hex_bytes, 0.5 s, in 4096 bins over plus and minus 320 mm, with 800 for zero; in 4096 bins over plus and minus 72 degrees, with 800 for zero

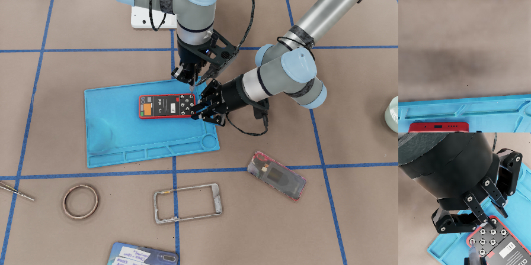R 17 703 470, 0 100 0, -65 0 -76, 15. L 31 776 409, -72 70 -4, 6 0 -100, 22. Camera 805, 5 91 41, 100 -5 0

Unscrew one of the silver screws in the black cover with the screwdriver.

8038018077F97FD76EFFF7F58067FB7FE7F7806BF6
